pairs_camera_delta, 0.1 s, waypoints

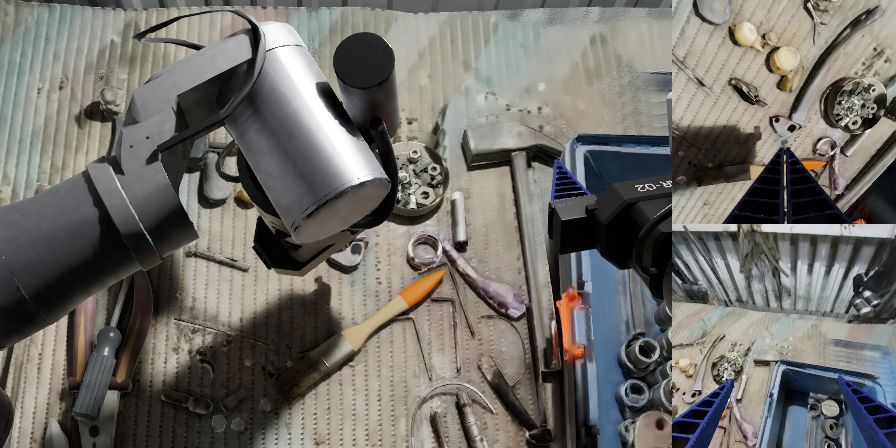R 220 -50 704, -15 -54 83, 98 -16 7, 103. L 4 15 819, 9 22 97, 79 -60 7, 4. Camera 831, 0 -36 -93

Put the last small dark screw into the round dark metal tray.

L: position x=+63 y=-57 z=+29 rotation rx=+4.0 ry=+1.9 rz=-0.7 grip=-4
